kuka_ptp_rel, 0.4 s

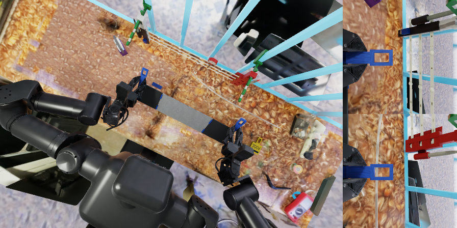R joints -9 -114 47 -151 -95 -15 -40, 387 -298 151, 78 5 -63, 6 -100 0, 22. L joints 77 87 46 -161 91 1 72, 350 238 155, 78 5 -62, 6 -100 -1, 22. Camera 295 32 996, -1 -1 -100, 52 -86 0

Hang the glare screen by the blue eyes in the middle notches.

R: PTP_REL {A1 3.13, A2 16.65, A3 -1.01, A4 2.45, A5 22.31, A6 -0.58, A7 -12.46}
R: GRIP(0.0)
L: PTP_REL {A1 3.23, A2 -11.55, A3 -3.15, A4 3.77, A5 -22.90, A6 -4.31, A7 -12.72}
L: GRIP(0.0)
